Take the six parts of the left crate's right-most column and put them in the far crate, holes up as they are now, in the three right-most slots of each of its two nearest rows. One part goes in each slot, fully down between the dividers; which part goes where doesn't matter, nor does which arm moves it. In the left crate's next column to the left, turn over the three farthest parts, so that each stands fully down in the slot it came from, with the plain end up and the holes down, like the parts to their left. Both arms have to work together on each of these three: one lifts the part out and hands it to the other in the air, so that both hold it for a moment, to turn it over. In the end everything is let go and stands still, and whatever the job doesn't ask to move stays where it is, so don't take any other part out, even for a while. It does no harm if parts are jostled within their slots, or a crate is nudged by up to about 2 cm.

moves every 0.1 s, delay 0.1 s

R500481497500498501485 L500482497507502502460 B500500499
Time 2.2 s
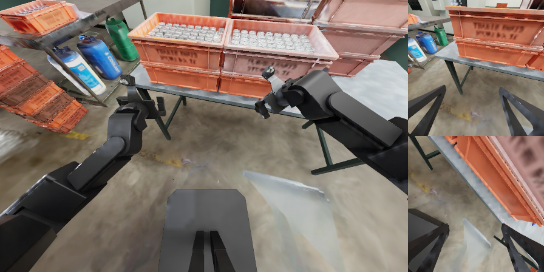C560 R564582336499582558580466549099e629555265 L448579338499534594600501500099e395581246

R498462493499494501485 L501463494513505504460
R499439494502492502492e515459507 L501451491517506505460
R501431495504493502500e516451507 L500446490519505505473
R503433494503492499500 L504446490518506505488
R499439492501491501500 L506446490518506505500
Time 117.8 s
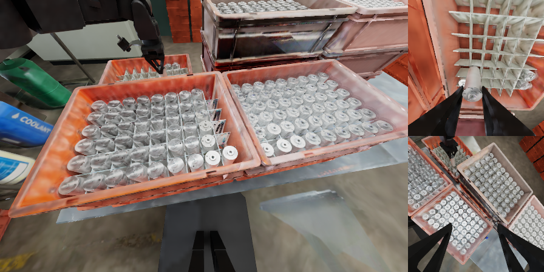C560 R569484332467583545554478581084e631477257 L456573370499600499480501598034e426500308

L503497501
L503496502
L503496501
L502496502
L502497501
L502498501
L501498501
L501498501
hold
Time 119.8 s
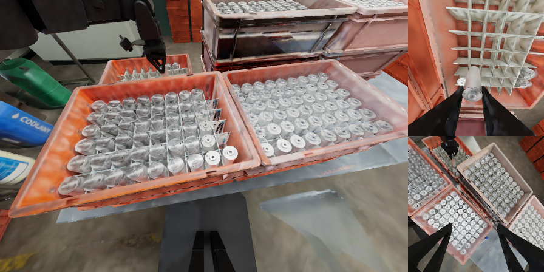C560 R569484332467583545554478581084e631477257 L457573371499600500480500598034e427500309

L499508499
L499510498
L500511497
L500512497
L500514497
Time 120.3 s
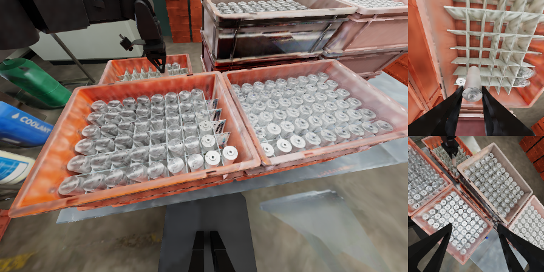C560 R569484332467583545554478581084e631477257 L457572372499600501480499598034e427500309

L501516497
L501518497
L501517497
L501517498
L500517498
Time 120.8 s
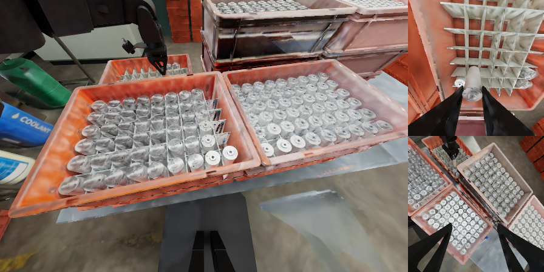C560 R569484332467583545554478581084e631477257 L457575373500600502481498598034e428502309

L500500500500500500490
L500500500
L500502499
L500503500
L500503499
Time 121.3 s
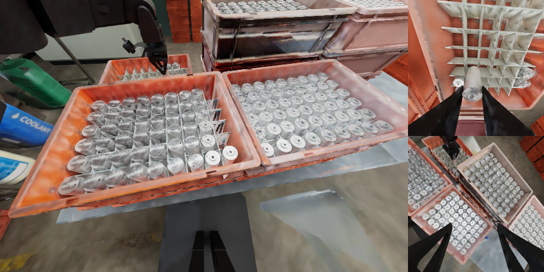C560 R569484332467583545554478581084e631477257 L457575374500600502481498598034e428502310

L500503499
L500493499
L500483499
L499471490499501502490
L497464480497501504490
L499486483497503503490
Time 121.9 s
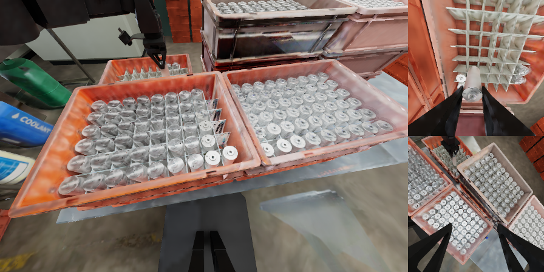C560 R569484332467583545554478581084e631477257 L459566372499600501480499598034e428499309

L493512493
L493526496
L494526497497499501490
L494521499
L494518501
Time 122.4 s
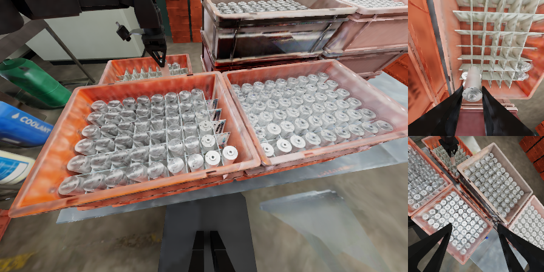C560 R569484332467583545554478581084e631477257 L459566370498600500483499599034e427496308

L494518501
L496519500
L498519499
L498516498
L498512498
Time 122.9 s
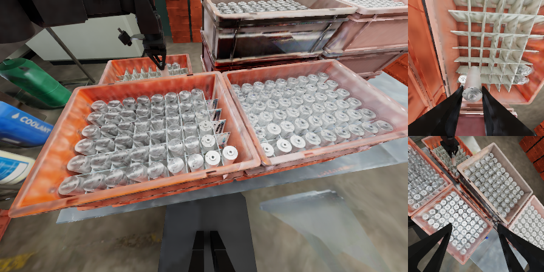C560 R569484332467583545554478581084e631477257 L458569371497600500482499598034e428498309

L497510497
L498510497
L498511496
L498510497
L498509497
